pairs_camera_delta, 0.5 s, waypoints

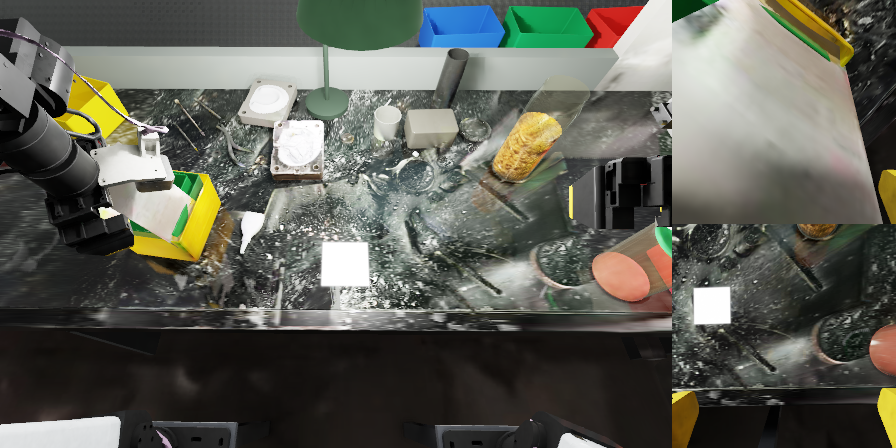R 321 -22 351, 0 3 100, 100 2 0, 94. L -314 -22 447, -13 37 92, 44 85 -28, 93. Camera 553, 0 -50 -87

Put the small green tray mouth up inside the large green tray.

R: position x=+0 y=+0 z=+0 rotation rx=+0.0 ry=+0.1 rz=+0.0 grip=+1 | L: position x=+9 y=-5 z=-24 rotation rx=+9.6 ry=-0.8 rz=-25.6 grip=+1
